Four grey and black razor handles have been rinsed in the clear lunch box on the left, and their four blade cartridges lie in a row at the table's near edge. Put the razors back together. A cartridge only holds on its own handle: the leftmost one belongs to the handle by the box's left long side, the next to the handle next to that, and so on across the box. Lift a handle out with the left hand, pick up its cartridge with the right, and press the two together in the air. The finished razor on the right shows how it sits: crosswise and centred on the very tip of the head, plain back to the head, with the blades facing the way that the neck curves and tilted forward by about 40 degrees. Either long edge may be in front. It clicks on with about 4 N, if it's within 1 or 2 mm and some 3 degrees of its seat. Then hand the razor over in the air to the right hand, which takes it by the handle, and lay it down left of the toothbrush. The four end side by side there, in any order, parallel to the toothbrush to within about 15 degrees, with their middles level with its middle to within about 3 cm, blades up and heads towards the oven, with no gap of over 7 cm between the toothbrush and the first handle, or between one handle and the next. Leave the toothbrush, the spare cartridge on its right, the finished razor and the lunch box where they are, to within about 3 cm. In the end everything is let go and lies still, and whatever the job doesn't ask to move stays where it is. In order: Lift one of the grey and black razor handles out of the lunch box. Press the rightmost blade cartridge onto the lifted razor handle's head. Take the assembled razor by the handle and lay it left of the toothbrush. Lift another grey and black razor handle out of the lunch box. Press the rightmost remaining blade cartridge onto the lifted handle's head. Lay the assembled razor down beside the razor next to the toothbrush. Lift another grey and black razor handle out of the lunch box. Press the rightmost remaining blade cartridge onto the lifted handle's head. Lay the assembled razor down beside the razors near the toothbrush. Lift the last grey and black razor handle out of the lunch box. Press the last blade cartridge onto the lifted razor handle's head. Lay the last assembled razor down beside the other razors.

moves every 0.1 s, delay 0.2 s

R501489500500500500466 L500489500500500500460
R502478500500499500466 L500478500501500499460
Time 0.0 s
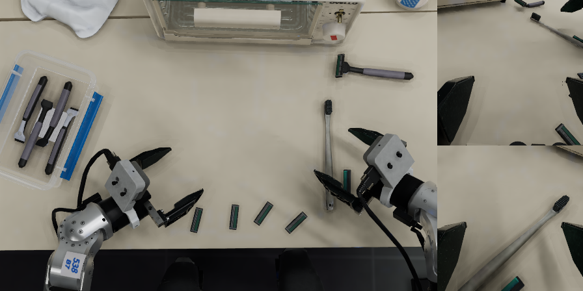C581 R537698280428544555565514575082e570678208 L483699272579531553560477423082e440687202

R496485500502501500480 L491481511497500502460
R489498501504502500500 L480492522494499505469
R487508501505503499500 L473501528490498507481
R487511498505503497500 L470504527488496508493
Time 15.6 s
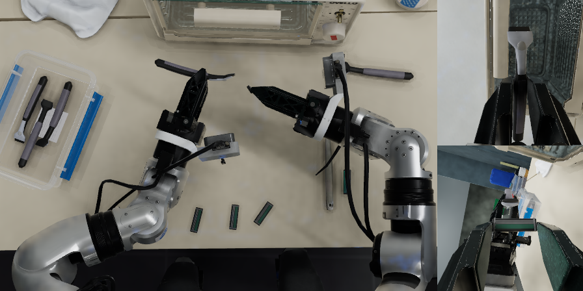C581 R507683299408499539508597521038e556677240 L491680304534495594502600504011e440674238

R499487506504501501490 L500490501503500499490
R500488505504501502490 L499491501503500499490
R500492504503501501490 L499493501
R500495502 L500495501
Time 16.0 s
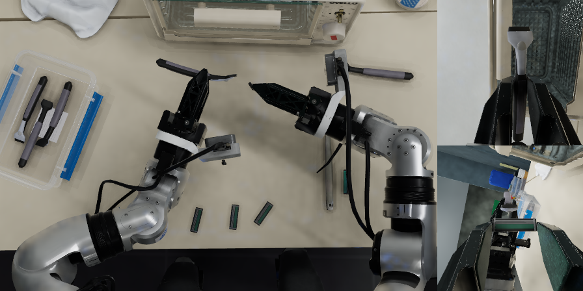C581 R507681300408499540508597522038e556676240 L491679304535494593503600506011e440673238

R500497501 L501498500
hold
hold
hold
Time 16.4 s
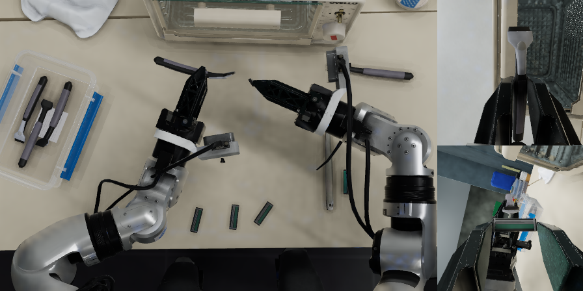C581 R507680300409497541508597524038e556676241 L491678304535492594503600507011e439673238

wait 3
L502502496
L503503492
L504504490500501500490
L503506490
L503506491
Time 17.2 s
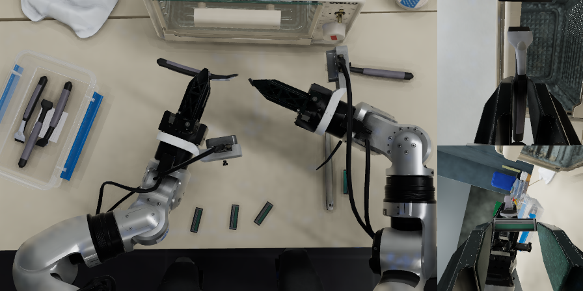C581 R507679300409497541508597524038e556676241 L492678303535491593504600508011e440674238

L503506491
L504505495
L503504498
L503503499
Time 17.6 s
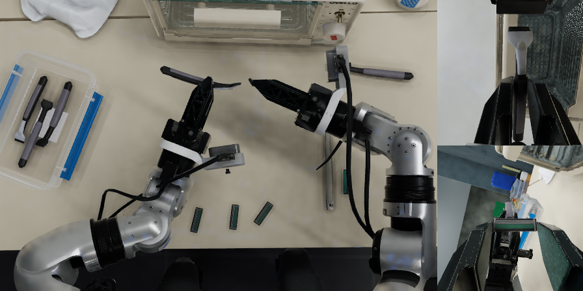C581 R507680300409497541508597524038e556676241 L493678301536491593504600508011e440675237

L502503500
L501503500
L500503500
L500503500
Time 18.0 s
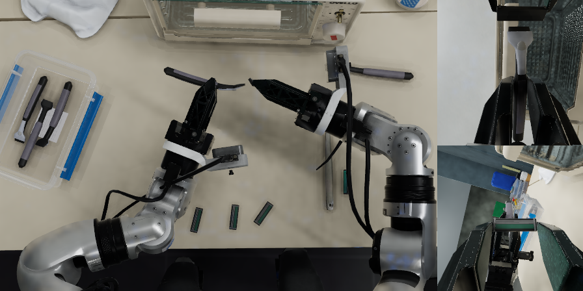C581 R507679300409497541508597524038e556676241 L494678300536491593504600508011e441675237

L500503500
L500503499
L500503499
hold
hold
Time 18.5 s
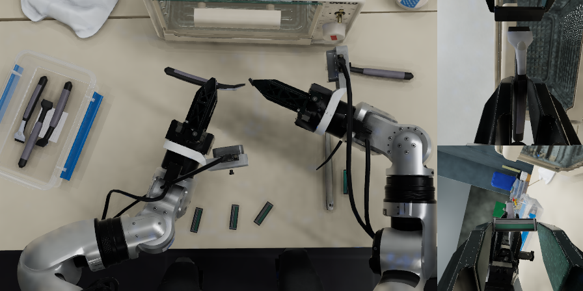C581 R507680300409497541508597524038e556676241 L495679301536491593504600508011e441675238

hold
R499500500
R498500500501499500490
R497500500
R497501499
R497502498
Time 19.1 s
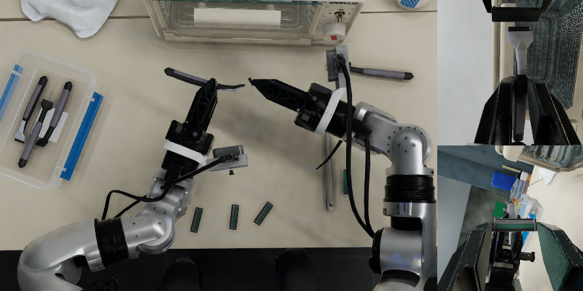C581 R507679300409497541507597525038e556676241 L495679300536492593504600508011e441675238

R496502498
R496502497
R496501497
R495501496
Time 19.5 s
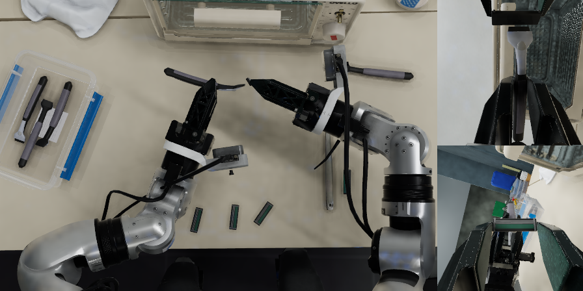C581 R506679301409497540508596525038e556676241 L494679300536492593503600508011e441675237

R494501495
R495501495
R495501495
R496501496
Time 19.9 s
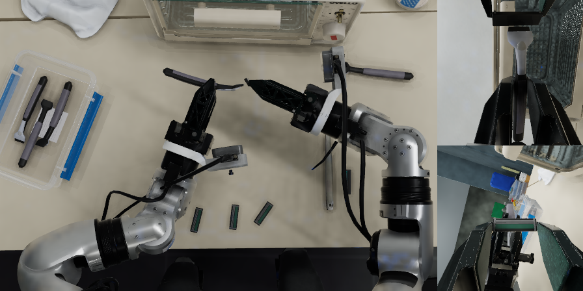C581 R506680301409497542509596525038e555677240 L494679301535492593503600508011e441675237

R496500496
R496501496
R496501496
R497501496
R497500497
R498500498
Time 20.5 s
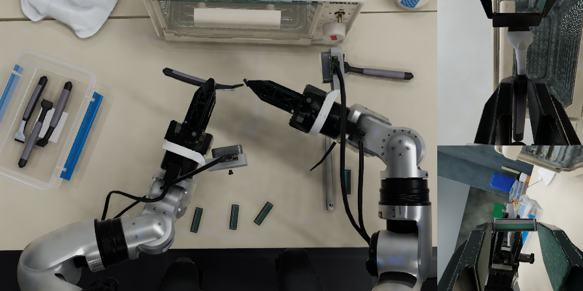C581 R505680300409497542508596525038e555677240 L494679301535492593503600508011e441675237

hold
hold
R500500500500500501514
R500500500500500501511
R500500500500500500508
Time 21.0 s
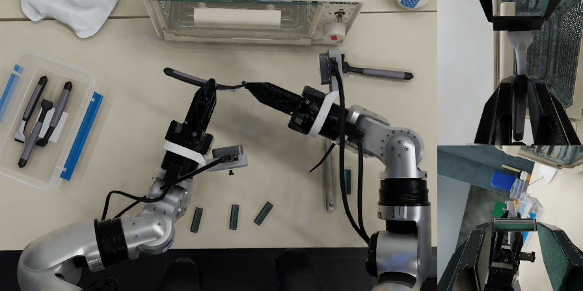C581 R505680300409497541508596525038e555677240 L494679300536492593503600508011e441675237

R502501502
R503501503
R503500503
R509500498504502501500 L494497500503499501490
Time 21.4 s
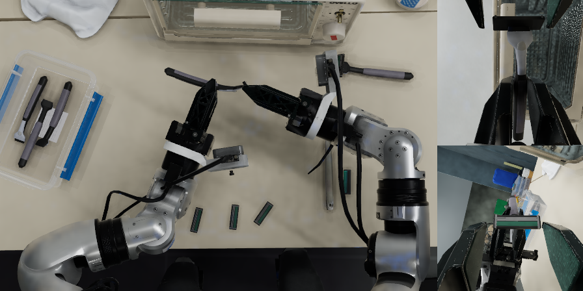C581 R504680299408496539507597525048e555678240 L495679300536492593504600508011e441675237

R515500494507501503500 L488494500506498501490
R512498489513498499500 L492492490510503505490
R505494487517495495500 L499491480512507508490
R499495484519492492500 L504491473513511512490
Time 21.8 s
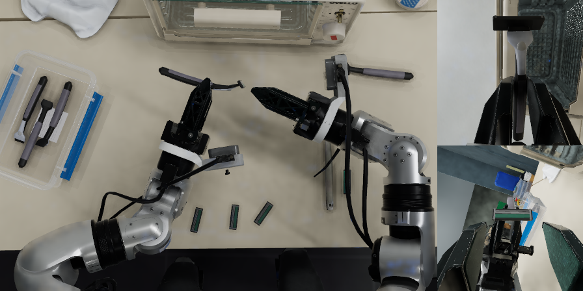C581 R507680298409492540505595530048e557678238 L492678300535489593502599512011e439674237

R497495484518491492500 L506493470513512513490
R495497485517490491500 L505495472513512514490
R492497485516489492500 L507495473513512514490
R491496487516489491500 L506497476512511515490
